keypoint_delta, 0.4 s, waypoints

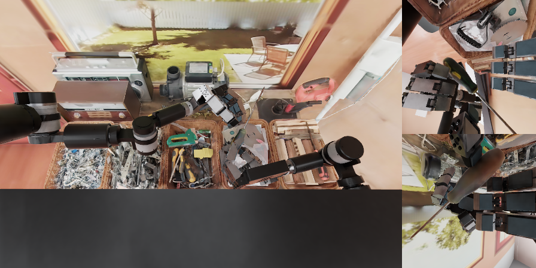R 116 607 257, -28 5 96, 77 61 19, 13, tips -113 -66 130, -105 -106 125, -63 -101 117, -42 -121 112. L 122 553 327, 54 27 -80, 35 79 51, 58, tips -113 61 134, -118 124 136, -95 146 135, -71 165 127. Base. Head 0 63. Camera 864, 1 89 45, 100 -1 0

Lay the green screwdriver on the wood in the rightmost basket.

R500500500503502501496497499t500500500i500500501m500499500r500500500 L498499505498496497501503502t500500500i500500500r500500500 B500500500
